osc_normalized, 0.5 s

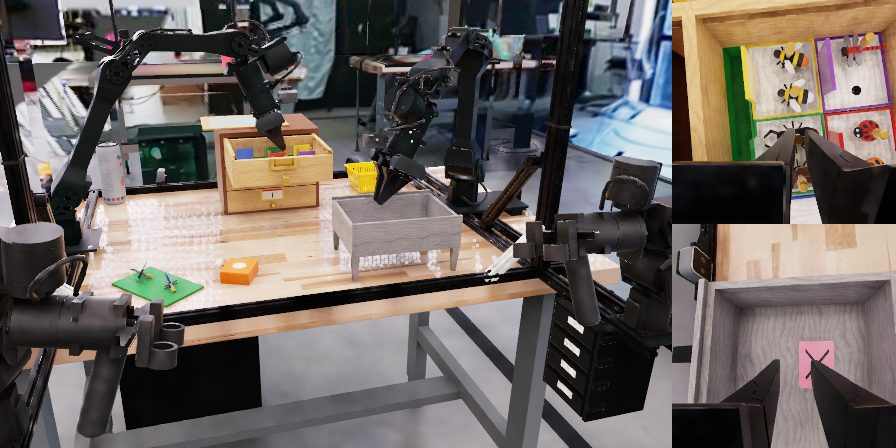R -218 -158 136, -11 47 -87, 99 -5 -15, 18. L 57 -17 187, -5 -39 -92, -99 13 0, 7. Camera -1255 228 503, 90 -26 -36, -27 -96 0

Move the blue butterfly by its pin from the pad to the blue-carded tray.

[0.000, 0.000, 0.000, 0.000, 0.000, 0.000, 0.54, 0.000, 0.000, -0.017, 0.000, 0.000, 0.000, 0.56]
